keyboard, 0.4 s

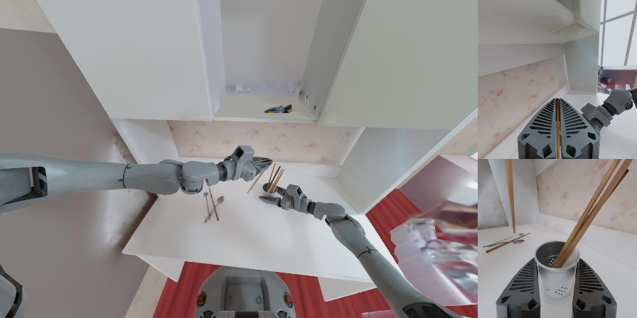R 156 643 491, -68 37 63, 68 0 73, 100. L 130 381 452, 80 28 53, 51 18 -84, 7. Base. Camera 699, -1 62 78, 100 1 0

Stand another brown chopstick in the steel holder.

R> x5 L> d37 r37 w26 k2 q9 l7 x5
